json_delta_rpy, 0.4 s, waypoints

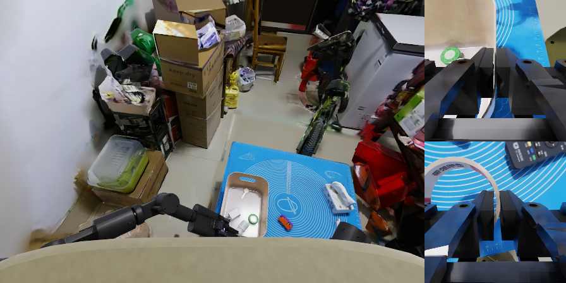R 287 -339 92, 23 -14 -96, -49 -87 0, 5. L 355 -84 113, -11 -76 -64, -97 22 -10, 3. Base. Camera 121 0 969, 64 0 -77, 0 -100 0

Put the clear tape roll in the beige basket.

{"right": {"position": {"x": 4.3, "y": 0.0, "z": 63.3}, "rotation": {"roll": 0.0, "pitch": -0.4, "yaw": -0.2}, "grip": 0.00}, "left": {"position": {"x": 0.1, "y": -0.1, "z": 0.0}, "rotation": {"roll": 0.0, "pitch": -0.1, "yaw": 0.0}, "grip": 0.00}}
